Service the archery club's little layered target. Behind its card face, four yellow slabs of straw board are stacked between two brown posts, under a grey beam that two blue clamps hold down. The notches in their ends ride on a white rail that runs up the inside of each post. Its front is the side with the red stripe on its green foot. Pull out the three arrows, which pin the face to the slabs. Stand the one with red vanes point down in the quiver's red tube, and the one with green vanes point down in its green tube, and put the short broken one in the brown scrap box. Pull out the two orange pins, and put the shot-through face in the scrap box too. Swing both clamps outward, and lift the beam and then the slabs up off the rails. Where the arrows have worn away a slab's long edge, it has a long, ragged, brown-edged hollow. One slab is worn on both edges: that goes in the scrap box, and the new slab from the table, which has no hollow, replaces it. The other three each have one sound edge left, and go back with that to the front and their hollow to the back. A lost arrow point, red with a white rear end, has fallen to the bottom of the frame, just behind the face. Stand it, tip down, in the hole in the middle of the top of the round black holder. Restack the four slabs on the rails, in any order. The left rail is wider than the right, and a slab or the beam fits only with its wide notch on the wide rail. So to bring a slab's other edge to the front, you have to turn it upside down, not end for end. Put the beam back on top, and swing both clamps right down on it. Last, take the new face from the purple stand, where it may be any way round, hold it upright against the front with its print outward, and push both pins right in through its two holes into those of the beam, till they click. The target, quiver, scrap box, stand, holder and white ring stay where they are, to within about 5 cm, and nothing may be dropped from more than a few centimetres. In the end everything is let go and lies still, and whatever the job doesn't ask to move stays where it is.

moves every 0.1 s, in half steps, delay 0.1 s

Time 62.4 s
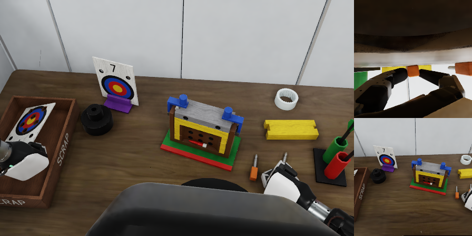C552 R574695359521547586403499524018e616660261 L394684375458547578543586472007e397589313

R500498500500500500526 L500500500500500500523
R502496502500500500507 L500500500500500500506
R504496504502500500505
hold
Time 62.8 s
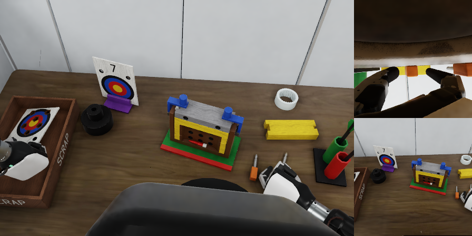C552 R573695358521547586403499524043e616660261 L394684376458547578543586472030e397589313

hold
hold
hold
R500462502 L501488478
R498426500 L501474456
